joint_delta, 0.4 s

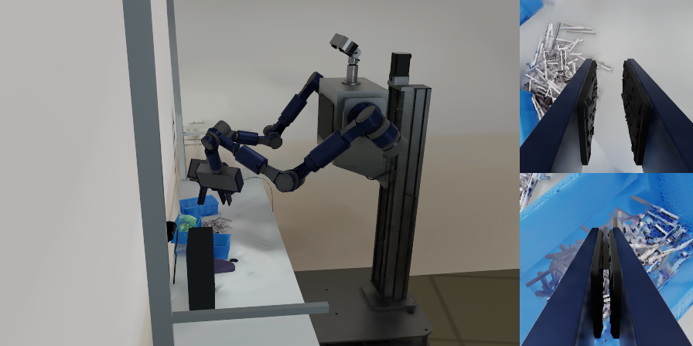R joints -55 84 77 -69 41 81 -54, 564 -118 49, 25 52 -82, 90 -43 0, 2. L joints -136 -103 118 -69 -43 105 71, 466 77 132, -19 -46 -87, -91 42 -2, 15. Camera 525 1775 858, -10 -93 -34, -99 11 0

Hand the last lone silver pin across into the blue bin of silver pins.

R500500500500500500500520 L502499501502501500499499
